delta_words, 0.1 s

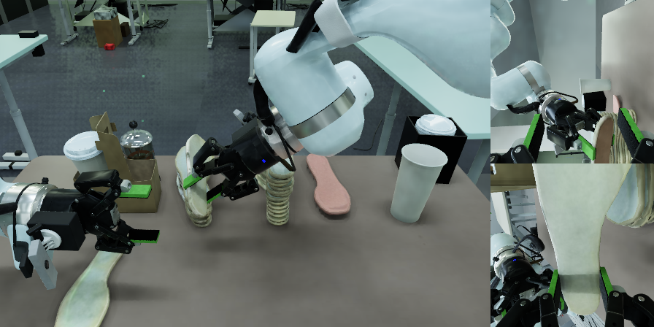R -88 416 524, -79 61 -4, 60 79 11, 50. L -142 379 415, 100 0 -5, 0 100 -1, 89. Camera 562, 0 56 83, 100 0 0

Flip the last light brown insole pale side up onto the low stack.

R left 7 down 8 away 32 tipaway 2 ccw 1 tipright 13 close 40 L right 0 tipaway 0 open 1
